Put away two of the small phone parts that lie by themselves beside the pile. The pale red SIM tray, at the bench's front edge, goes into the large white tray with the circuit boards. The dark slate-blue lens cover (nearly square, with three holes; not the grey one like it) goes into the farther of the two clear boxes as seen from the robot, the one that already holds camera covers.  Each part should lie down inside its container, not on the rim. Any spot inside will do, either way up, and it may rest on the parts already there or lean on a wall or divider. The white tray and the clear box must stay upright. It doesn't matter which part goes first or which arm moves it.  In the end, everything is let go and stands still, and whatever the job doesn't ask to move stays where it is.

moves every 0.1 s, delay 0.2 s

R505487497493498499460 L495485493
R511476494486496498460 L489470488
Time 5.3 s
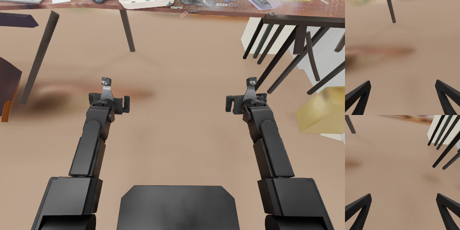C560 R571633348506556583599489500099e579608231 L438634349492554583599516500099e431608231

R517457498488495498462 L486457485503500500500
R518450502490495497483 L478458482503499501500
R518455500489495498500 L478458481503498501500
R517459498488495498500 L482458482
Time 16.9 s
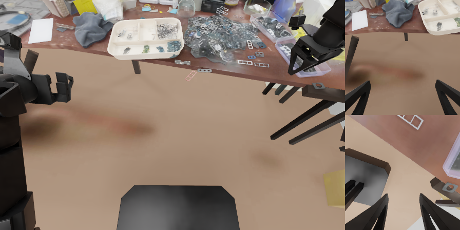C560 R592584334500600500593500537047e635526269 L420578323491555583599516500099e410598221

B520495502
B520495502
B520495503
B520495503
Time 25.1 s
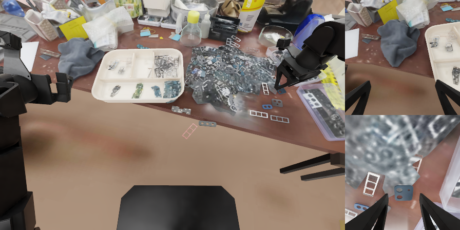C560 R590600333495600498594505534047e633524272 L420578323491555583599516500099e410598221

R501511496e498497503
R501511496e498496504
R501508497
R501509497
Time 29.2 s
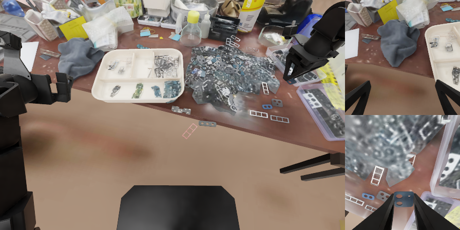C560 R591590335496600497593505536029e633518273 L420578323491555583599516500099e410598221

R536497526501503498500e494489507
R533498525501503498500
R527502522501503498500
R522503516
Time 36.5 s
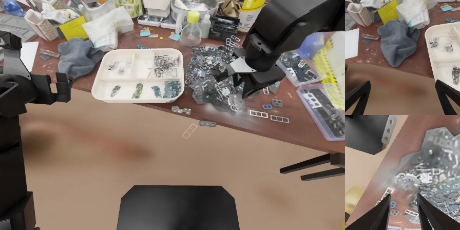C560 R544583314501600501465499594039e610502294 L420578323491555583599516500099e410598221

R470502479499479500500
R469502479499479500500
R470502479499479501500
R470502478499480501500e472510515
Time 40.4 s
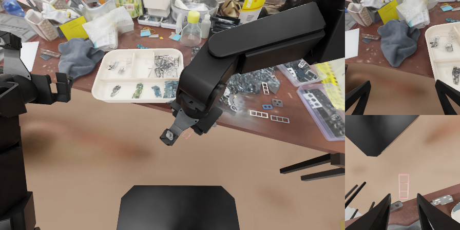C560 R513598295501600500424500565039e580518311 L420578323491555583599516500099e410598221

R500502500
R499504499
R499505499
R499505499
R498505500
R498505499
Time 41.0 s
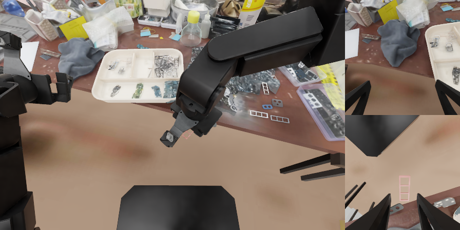C560 R513600295501600501424500565039e580519311 L420578323491555583599516500099e410598221

R498505499
R498505500
R498505500
R498505500
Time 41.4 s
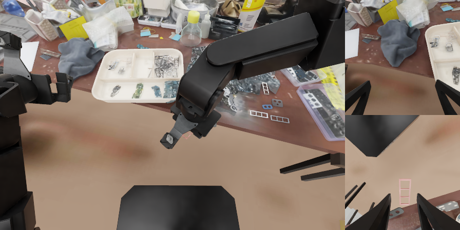C560 R513602295501600501424500566039e580521311 L420578323491555583599516500099e410598221

R499505500
R499506500
R500500500
R500500500
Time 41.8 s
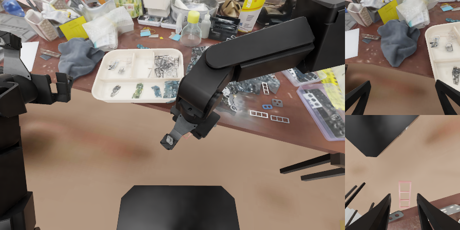C560 R513603295500600501424500565039e579522311 L420578323491555583599516500099e410598221

R500499499
hold
R500499500500500500495
R500499500500500500495
R500499499499500500495
R500499499499500500495
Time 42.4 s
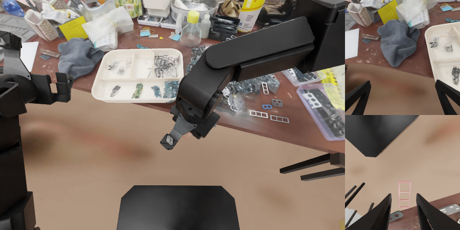C560 R513603295500600501424500565036e580522311 L420578323491555583599516500099e410598221

R500499500500500500495
R500499500500500500495
R500499500500500500495
R500499500500500500495
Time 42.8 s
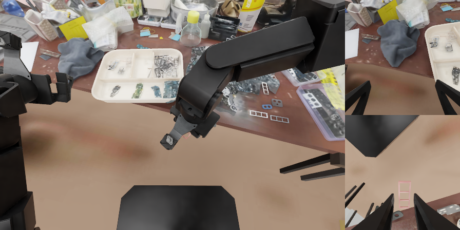C560 R513603295500600501424500565029e580522311 L420578323491555583599516500099e410598221

R500499499500500500495
R500499499500500500495
R500499499499500500495
R500499499499500500495
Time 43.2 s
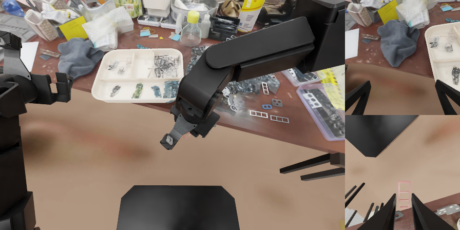C560 R513603295500600501424499565022e580522311 L420578323491555583599516500099e410598221

R500499500500500500495
R500499500500500500495
R500499499500500500495
R500499499500500500495
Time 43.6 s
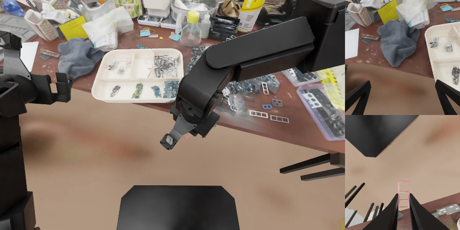C560 R513603295500600501424499565016e580522311 L420578323491555583599516500099e410598221

R500499499499500500495
R500499499499500500507
hold
hold
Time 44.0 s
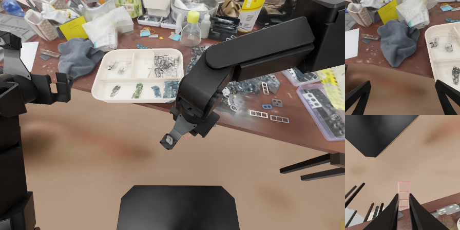C560 R513603295500600501424499565015e580522311 L420578323491555583599516500099e410598221

hold
R499476501500504500500
R498453503500507500500
R487446521503511501500
R476452531503515502500
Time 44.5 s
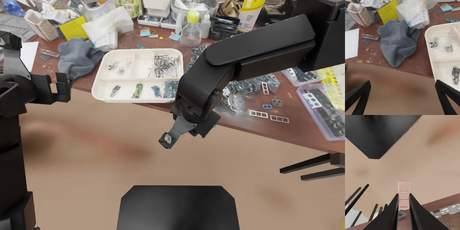C560 R513600294502600498427503569015e579520311 L420578323491555583599516500099e410598221

R473476533502514501500
R471490534502511501500
R473495533501512500500e473489503
R482495523501508500500e480487501
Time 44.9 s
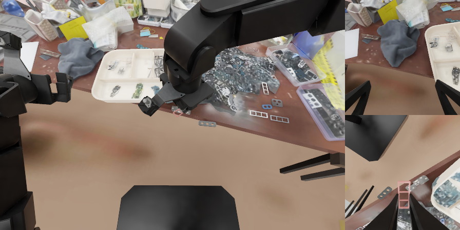C560 R506586303501600499440501580015e576507311 L420578323491555583599516500099e410598221

R483495525502508500500
R480498527501510500500
R474498532501512500500
R481498521500508500500
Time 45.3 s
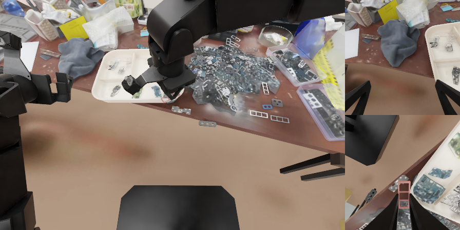C560 R498585313500600500451500587015e568505312 L420578323491555583599516500099e410598221

R483500522500508500500
R480502525499510501500
R473504529500512501500e469502501
R481503519500508500500e477499500
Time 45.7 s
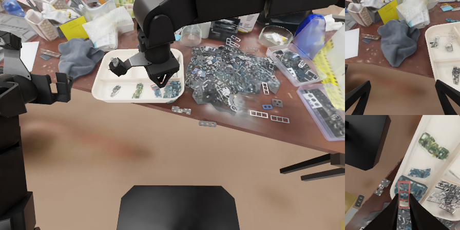C560 R491584323500600501462499592015e560505313 L420578323491555583599516500099e410598221

R490511514501505499500
R494517510500504500500
R494521508499504500500
R494519505
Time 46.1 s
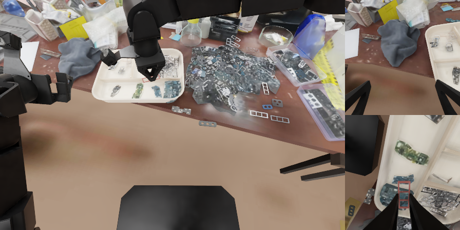C560 R485587330500600501471499596015e552507313 L420578323491555583599516500099e410598221

R495513506501502500500
R496510506
R497506502
R497506500
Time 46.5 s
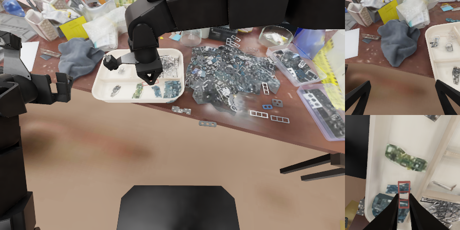C560 R483593332500600500474500597015e550511313 L420578323491555583599516500099e410598221

R498506500
R499508500e501511501
R499509499e501513501
R497509498
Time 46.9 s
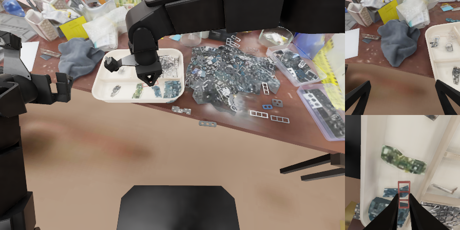C560 R483596333501600501475499597015e549513313 L420578323491555583599516500099e410598221

R498502502
R498498503
R498498502
R498498501
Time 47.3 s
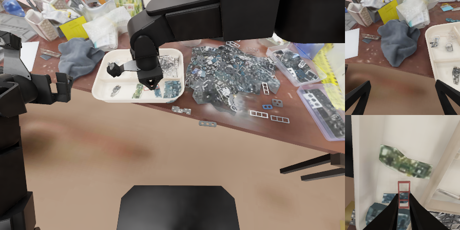C560 R483600332501600500475500597015e549517314 L420578323491555583599516500099e410598221

R498498501
R498498501
R498498501
R498498500
R499499500
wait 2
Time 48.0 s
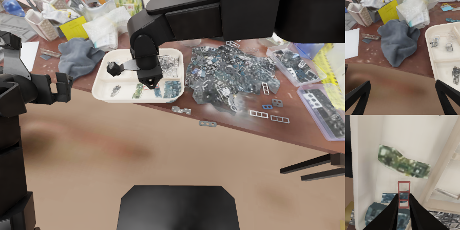C560 R483599333501600501475500597015e549517314 L420578323491555583599516500099e410598221

R499499500500500500514
R499499500500500500511
R499499499500500500507
hold
hold
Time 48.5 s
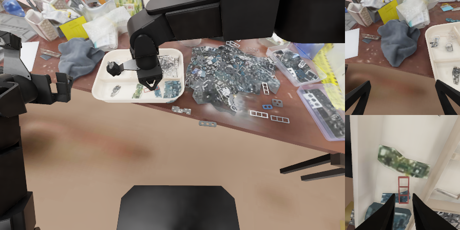C560 R483599333501600501475500597026e549517314 L420578323491555583599516500099e410598221

hold
R499482499
R499465499
R503454497
R508454493
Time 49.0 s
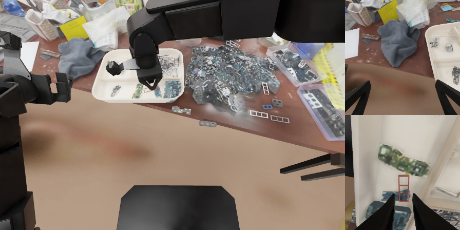C560 R483597333502600500476500597026e549515313 L420578323491555583599516500099e410598221

R519465482
R524470475
R516482480
R507491491e506485497
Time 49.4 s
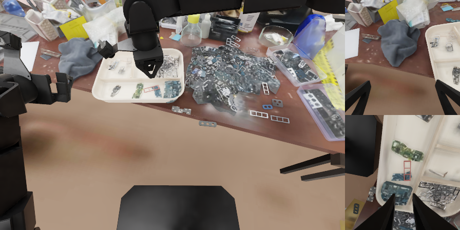C560 R486582329501600501477499597026e555505313 L420578323491555583599516500099e410598221

R501498496e499491498
R503498499
R501499498
R501500497
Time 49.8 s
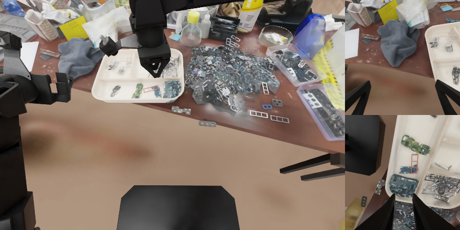C560 R488578326500600501476499597026e559501312 L420578323491555583599516500099e410598221

R501500497
R501500497
R501500497
R501500497
R501500497
R501500497
R501499498
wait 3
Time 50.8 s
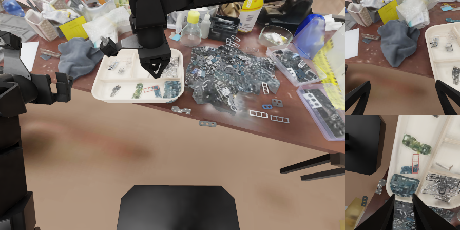C560 R489578326501600501476499597026e559501312 L420578323491555583599516500099e410598221

hold
hold
hold
hold
